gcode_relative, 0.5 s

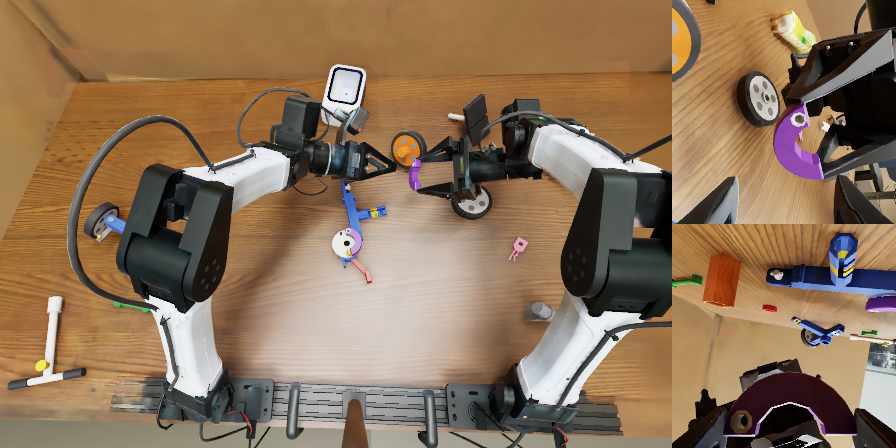R 400 -121 130, 10 90 -43, -98 2 -17, 61. L 412 -47 137, 5 -94 -34, -44 -32 84, 44. Camera 42 6 748, 38 5 -92, 2 -100 -5

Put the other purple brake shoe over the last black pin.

T1 G91 G1 X-0.7 Y0.4 Z-0.6 A0.0 B0.0 C0.0 S41.1
T2 G91 G1 X-0.3 Y-1.6 Z2.5 A-0.2 B-0.3 C-0.2 S43.6
